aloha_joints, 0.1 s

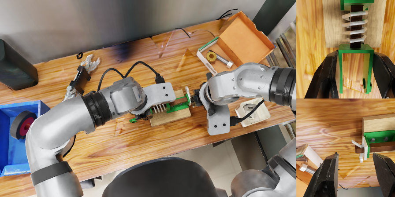R joints -123 -81 128 -25 -18 -25 44, 236 -174 95, 18 -1 -98, 10 99 1, 42. L joints -102 26 -90 5 -67 62 -26, 262 -30 50, -1 -24 -97, -100 0 1, 38. Camera 87 15 698, 30 -8 -95, -27 -96 0
[-1.780, 0.460, -1.573, 0.094, -1.162, 1.081, -0.451, 0.48, -2.149, -1.408, 2.241, -0.443, -0.315, -0.434, 0.763, 0.53]

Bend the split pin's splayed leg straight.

[-1.780, 0.460, -1.573, 0.094, -1.161, 1.081, -0.451, 0.00, -2.155, -1.401, 2.234, -0.474, -0.334, -0.452, 0.759, 0.53]
